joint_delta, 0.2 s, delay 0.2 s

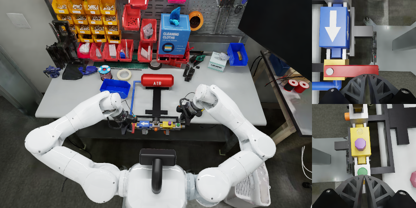R joints -5 -34 18 -103 15 50 88, 402 -123 106, 3 33 -94, 100 -8 0, 0. L joints -31 -24 29 -115 -38 42 -68, 344 168 53, 1 -26 -97, -100 -2 0, 0. Camera -143 2 1061, 56 2 -83, 5 -100 1

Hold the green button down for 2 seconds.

L449502490524513496423500
